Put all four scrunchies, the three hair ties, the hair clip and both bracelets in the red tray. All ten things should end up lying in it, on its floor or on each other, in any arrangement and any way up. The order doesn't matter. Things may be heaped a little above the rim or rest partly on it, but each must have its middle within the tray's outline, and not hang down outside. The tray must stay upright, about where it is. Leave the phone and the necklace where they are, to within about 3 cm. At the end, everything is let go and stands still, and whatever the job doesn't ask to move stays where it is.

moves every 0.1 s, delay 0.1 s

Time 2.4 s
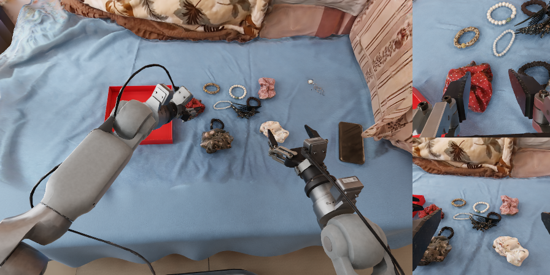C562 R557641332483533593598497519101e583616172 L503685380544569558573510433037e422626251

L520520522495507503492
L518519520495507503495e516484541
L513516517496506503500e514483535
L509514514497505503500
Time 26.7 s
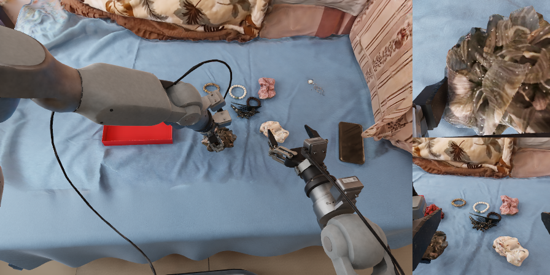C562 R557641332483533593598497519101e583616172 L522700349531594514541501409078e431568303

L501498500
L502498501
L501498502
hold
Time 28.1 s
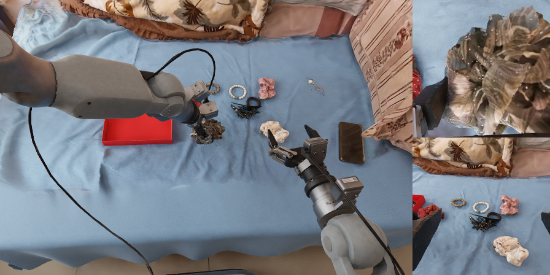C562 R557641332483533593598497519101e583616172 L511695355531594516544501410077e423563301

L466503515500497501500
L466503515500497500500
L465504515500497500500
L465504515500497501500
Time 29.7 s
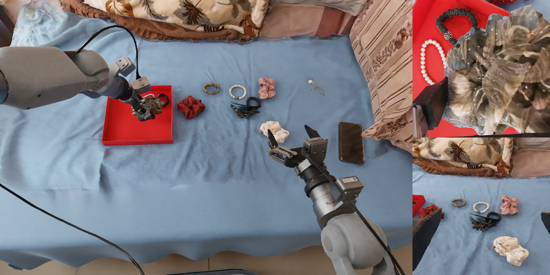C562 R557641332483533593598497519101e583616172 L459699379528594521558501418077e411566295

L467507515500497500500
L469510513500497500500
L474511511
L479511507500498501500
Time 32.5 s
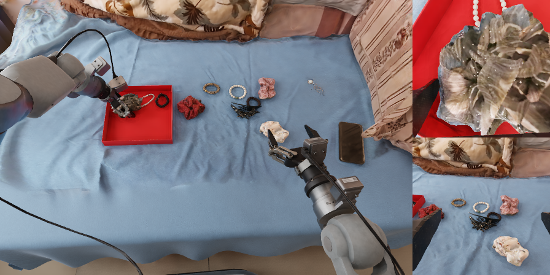C562 R557641332483533593598497519101e583616172 L439708387527594522563501422100e418580295

L504466496500499500500
L515466495
L523469496
L533477497500500499500
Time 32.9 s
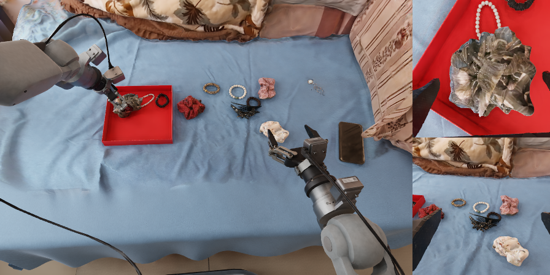C562 R557641332483533593598497519101e583616172 L440696386525594523565501424100e410568293

L535484498e495491498
L538492497e500499500
L539496499500499499500
L539502498
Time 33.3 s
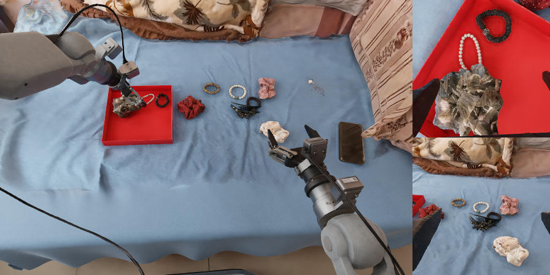C562 R557641332483533593598497519101e583616172 L453690386525594524566502425100e409564293

L540504498500500499500
L538505499
L537506498500499499500
L538506499
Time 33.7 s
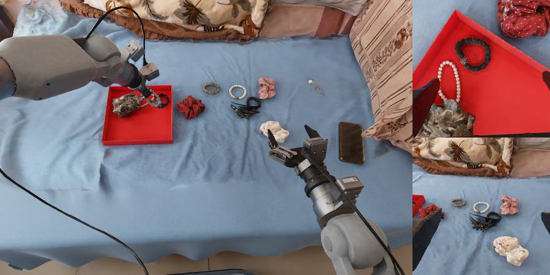C562 R557641332483533593598497519101e583616172 L468692386525594524567501426100e414566296

L537506498499499500500
L522503499
L519502501
L517504501
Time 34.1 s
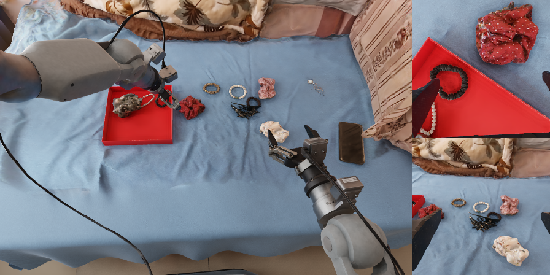C562 R557641332483533593598497519101e583616172 L480694386525594524568501427100e420569299

L523504499e515499507
L513503500500499499500e511496506
L506503502
L505503503
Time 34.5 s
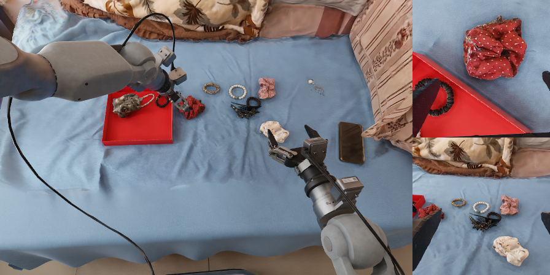C562 R557641332483533593598497519101e583616172 L487695386525594524569500427100e424569301

L510503501
L508503500
L506502501
L507502501
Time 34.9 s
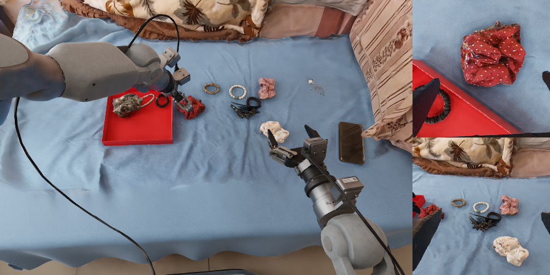C562 R557641332483533593598497519101e583616172 L490697387525594524569500427100e427570302

L507503500e509497504
L507503500e509496504
hold
L498499502
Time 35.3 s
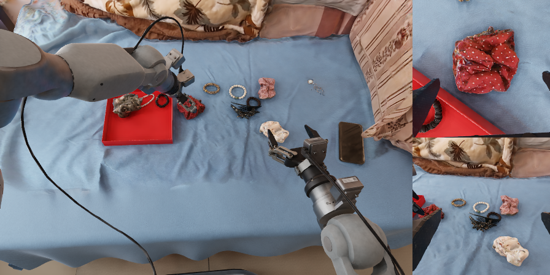C562 R557641332483533593598497519101e583616172 L494698386525594524569500428100e430570303

L498498502
L499498502
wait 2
L502511504
L506522507
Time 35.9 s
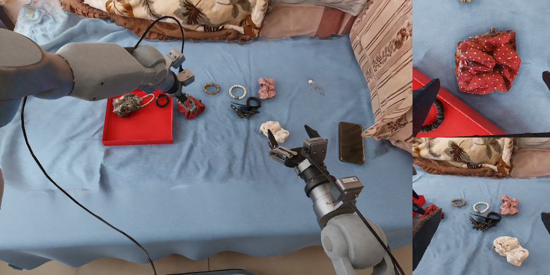C562 R557641332483533593598497519101e583616172 L493698387525594524569500428100e431571303

L507530506
L506530506
L503524506500499501494
L501518505500499501494
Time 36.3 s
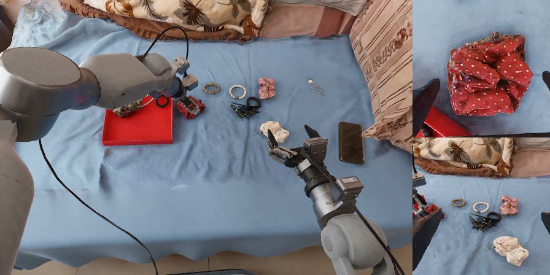C562 R557641332483533593598497519101e583616172 L497708390525594524569500427099e440579303

L500509503500499501488
L498504501500500501488
L499501500500500500488
L500501499500500500488
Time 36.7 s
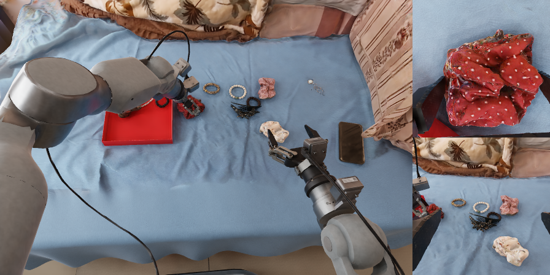C562 R557641332483533593598497519101e583616172 L497711391524594524569501428085e444582302

L500502499500500500488
L501501499500500500488
L501502498500500500488
L501502497500500500488
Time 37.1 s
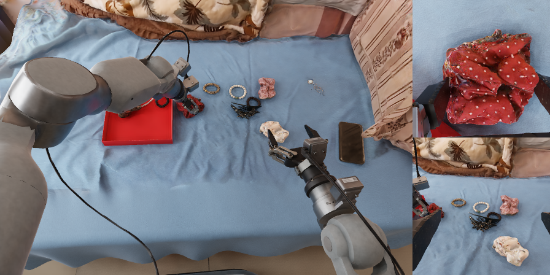C562 R557641332483533593598497519101e583616172 L497711391524594525569501428075e444582302

L501502497499500500494
L501502497499500500494
L501494498500500500494
L501487498500500500504
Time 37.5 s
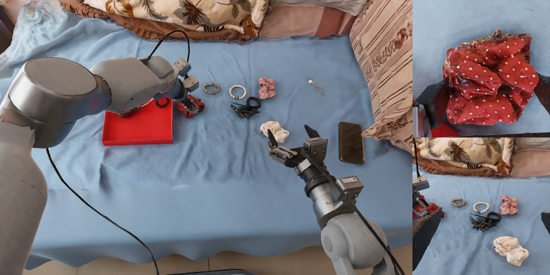C562 R557641332483533593598497519101e583616172 L497711391524594525569501428075e444582302

L501473500
L501463504
L502474504e485487501
L502489503e493498499
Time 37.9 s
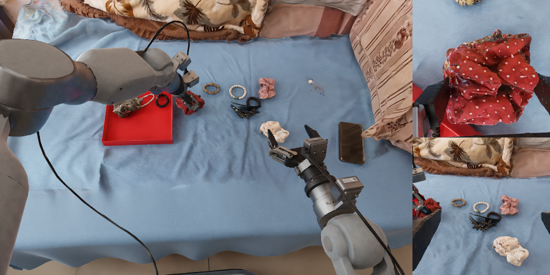C562 R557641332483533593598497519101e583616172 L496702390524594525569502428075e437575303

L502498500
hold
L500498502
L499498502
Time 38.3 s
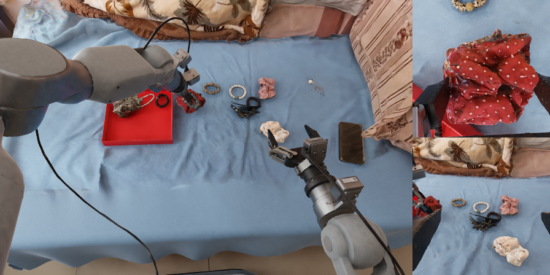C562 R557641332483533593598497519101e583616172 L497701390524594525569501428075e436575303

L499499502
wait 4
L493497497
L485495494500501501500
L475491491500501503500
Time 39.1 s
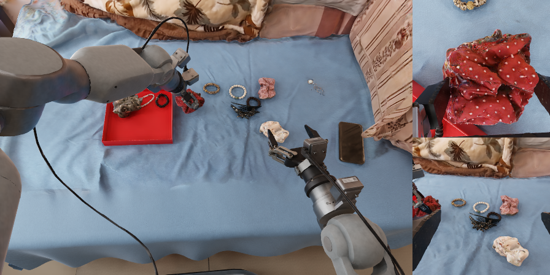C562 R557641332483533593598497519101e583616172 L495700390524594525569501428075e434574303

L471490488500501504500
L470490486499501503500
L470490485499501503500
L469490486500501504500
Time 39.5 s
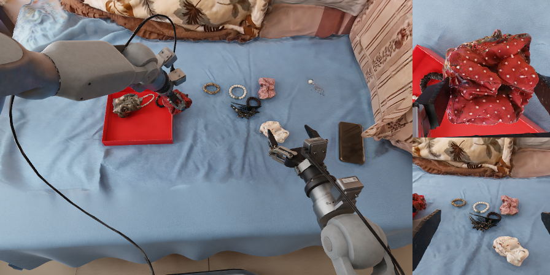C562 R557641332483533593598497519101e583616172 L483696385520595524569504427075e424567301

L470490486500501504500
L470490485499501503500e483476495
L470490485499501503500e485475495
L468490486500501504500
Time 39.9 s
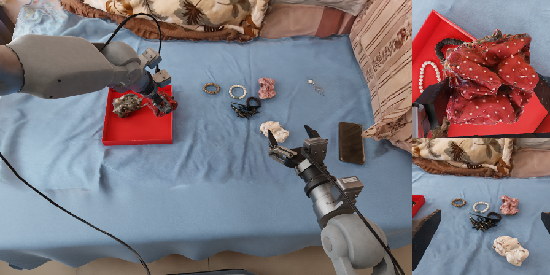C562 R557641332483533593598497519101e583616172 L471692380516596524568507427075e415560298

L468490486500501504500
L469490486499501503500
L469490486499500503500
L468490486500500504500e488478491
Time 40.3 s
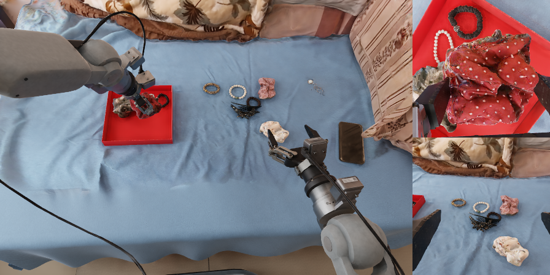C562 R557641332483533593598497519101e583616172 L457688375511597523567510426075e408552294

L469490485500501504500e490477492
L469490486499501504500
L467490486499500503500
L468496486500501503500
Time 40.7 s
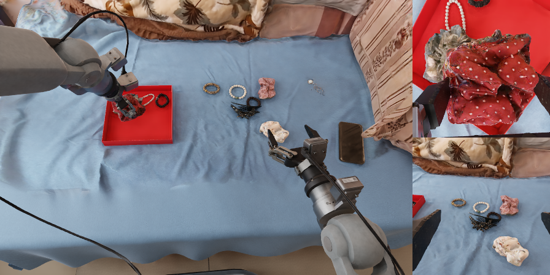C562 R557641332483533593598497519101e583616172 L445684370507597523565513426075e403545290

L468501486500501504500
L476515487499500504500e500498500
L483525491499500503500e507506506
L490531494
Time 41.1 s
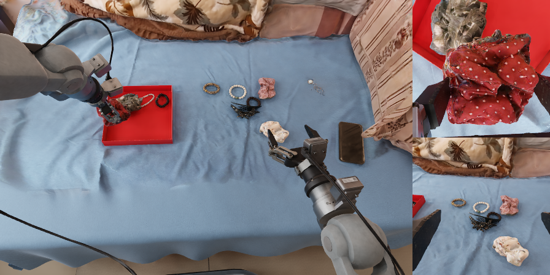C562 R557641332483533593598497519101e583616172 L434685366503597523565516425075e400543287

L493530496
L497524498
L499519499
L500516499
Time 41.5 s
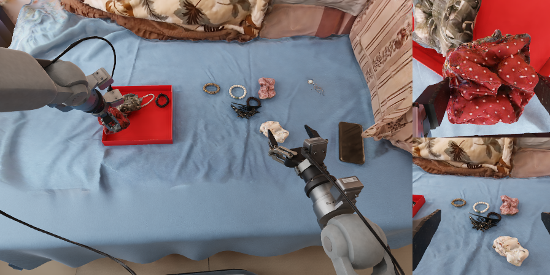C562 R557641332483533593598497519101e583616172 L431697364501598522564516425075e403549290

L500513499
L500511499
L500509500
L501508500
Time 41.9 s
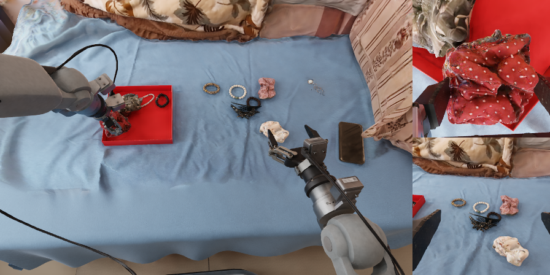C562 R557641332483533593598497519101e583616172 L431702364501598522564516425075e404553291

L500508500
L500506500
L500505500500500500526
L501504500500500500526
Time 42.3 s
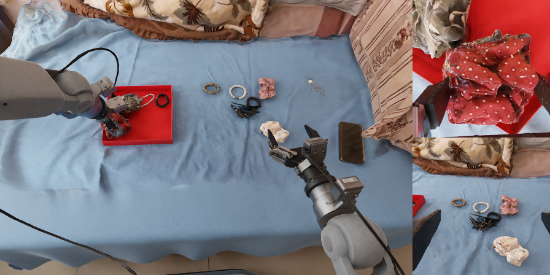C562 R557641332483533593598497519101e583616172 L431704364501598522564516425078e405555292

L501503499500500500519
L501502499500500500505
hold
hold
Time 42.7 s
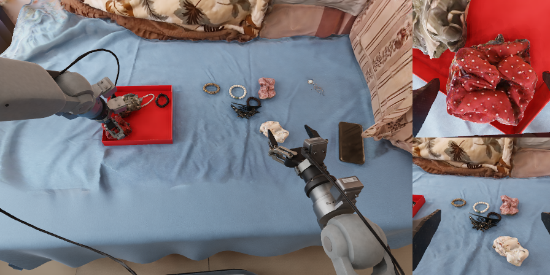C562 R557641332483533593598497519101e583616172 L431705364501598522564517425100e405555292

hold
hold
hold
hold
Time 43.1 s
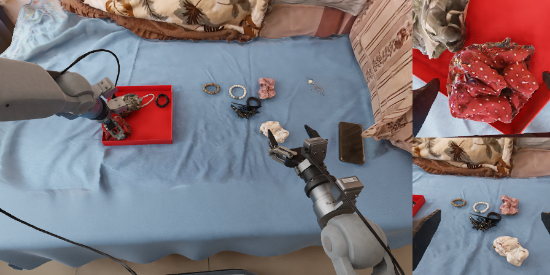C562 R557641332483533593598497519101e583616172 L431705364501598522564517425100e405555292

hold
R496505506499499500500 L497492498
R491509513497499499500 L494484497501499499500
R486514520496498498500e517515528 L486476495504493496500
R483515525495498498500e520517535 L481473492507487493500
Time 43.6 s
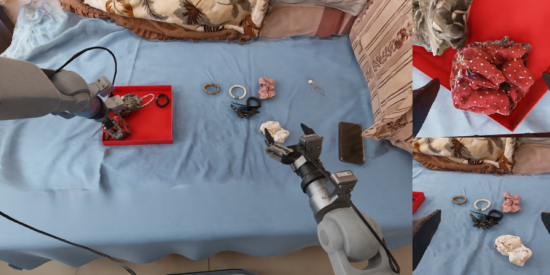C562 R555644336483536592598497519101e584620176 L430701363502597524566517427100e401553289

R481519526494497498500 L480473489508485492500
R479517526495497499500 L483473489508486492500
R482518526495498499500 L484473490507487491500
R482518527495498499500e507515539 L482474490508487491500
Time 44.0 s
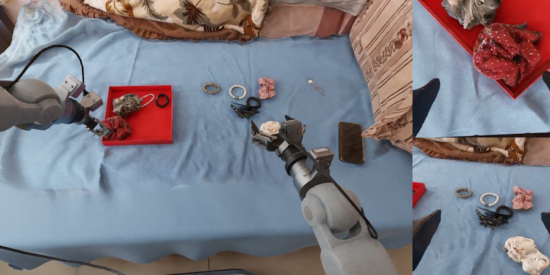C562 R547652346481543588597496523101e588627191 L421690360506593535581516444100e387548274

R482518527495498498494e509513541 L479474491508486492500e471500452
R482518526495497497494 L480475489507486492500e474503451
R480518526495497499487 L481474491508486491500
R481518527494497499490 L481475490509486491500
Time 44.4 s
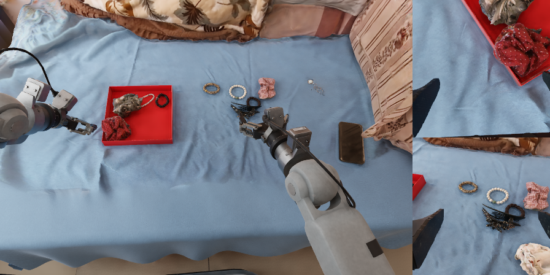C562 R540659357479551584596496526095e589632206 L411680357508588547592511463100e377548256

R481519526494497498484e502506542 L479475490508486492500
R482517527495498498489e504504543 L480475490508486492500
R483519526495498498484 L484478494507489493500
R482519526494498498489 L489484494505492494500
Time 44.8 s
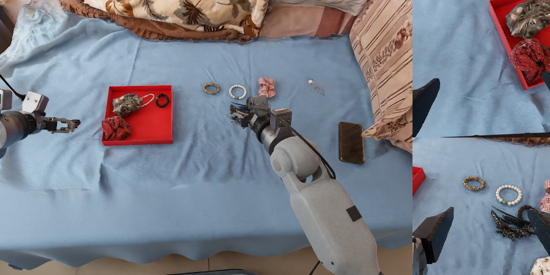C562 R534666366478557579595496529079e588635220 L403670354507581558598505482100e371548239

R481520526494497498484 L495490498503496497500
R481518527495497499489e500497544 L499496500
R483520526494498498484e502494544 L501498501
R484520526494498497488
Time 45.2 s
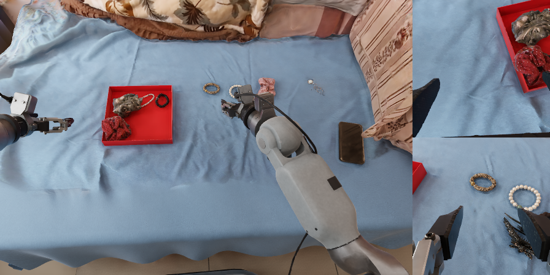C562 R526673376476563574594497533060e585636236 L399666353506579562599500489100e370549232

R482519526494497498483
R482520526494497498489e494490543
R484520527494498498486e495486544
R485519527495498497491
